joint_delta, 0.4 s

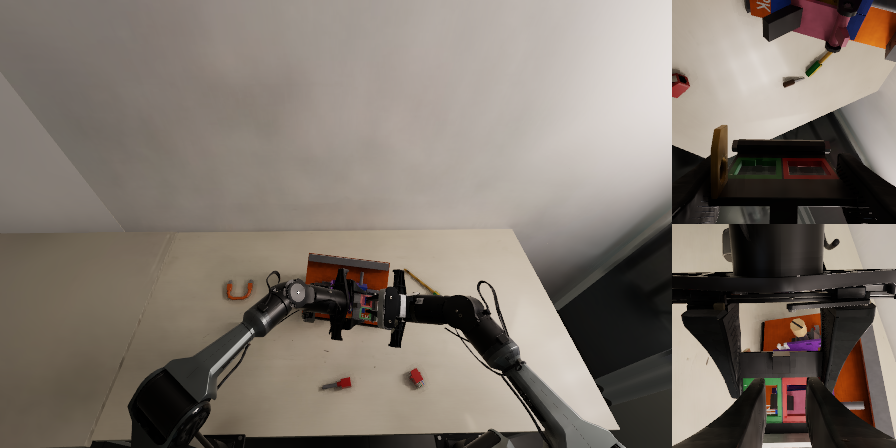R joints 26 74 -62 40 47 -87, 272 -69 281, 38 67 -65, 91 -12 41, 24. L joints -35 95 -73 -49 41 -80, 294 -43 234, 21 -74 -64, 91 -10 41, 63. Camera -52 34 926, 67 -2 -74, -1 -100 2

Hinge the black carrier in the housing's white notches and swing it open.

R432485530565541711513 L572415487568635505459
